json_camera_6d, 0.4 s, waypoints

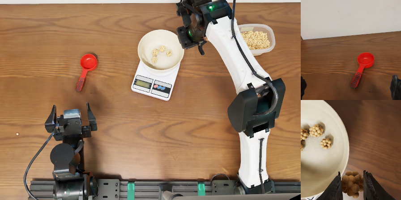R 129 -201 846, -7 3 100, 94 -33 8, 20. L -239 25 761, -17 -88 44, 98 -9 20, 90. Camera 905, -1 -32 -95
{"right": {"position": [0.129, -0.201, 0.846], "rotation": [-0.330, -0.944, 0.004, 0.941, -0.329, 0.078], "gripper": 0.020}, "left": {"position": [-0.239, 0.025, 0.761], "rotation": [0.140, -0.460, -0.877, 0.975, -0.089, 0.202], "gripper": 0.090}}

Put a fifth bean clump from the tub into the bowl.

{"right": {"position": [0.061, -0.187, 0.862], "rotation": [-0.399, -0.917, -0.001, 0.911, -0.397, 0.116], "gripper": 0.019}, "left": {"position": [-0.239, 0.025, 0.761], "rotation": [0.139, -0.459, -0.877, 0.975, -0.089, 0.201], "gripper": 0.090}}
